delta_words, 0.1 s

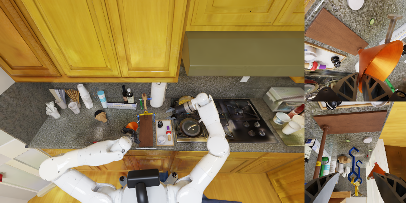R 105 824 611, -80 59 5, -7 -2 -100, 52. L -133 854 490, 11 66 74, -72 -46 52, 3. Camera 1111, -1 74 68, 100 1 0

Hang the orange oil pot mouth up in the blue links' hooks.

R right 1 tipaway 0 close 1 L right 35 up 5 near 3 tipaway 1 cw 9 tipleft 5 close 3
